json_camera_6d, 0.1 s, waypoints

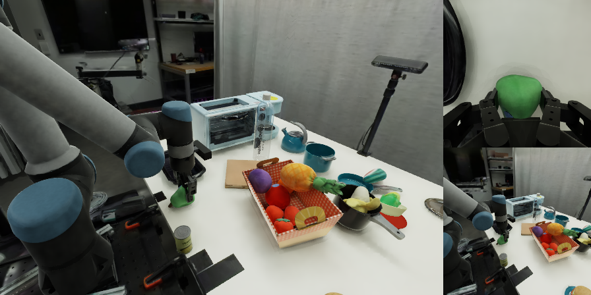R -119 149 716, 0 87 49, 56 40 -73, 51. Camera 518, 0 -87 -49
{"arm": {"position": [-0.119, 0.149, 0.716], "rotation": [0.832, -0.271, 0.485, 0.555, 0.403, -0.728], "gripper": 0.051}}

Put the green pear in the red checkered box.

{"arm": {"position": [-0.117, 0.130, 0.706], "rotation": [0.833, -0.267, 0.485, 0.554, 0.402, -0.729], "gripper": 0.011}}
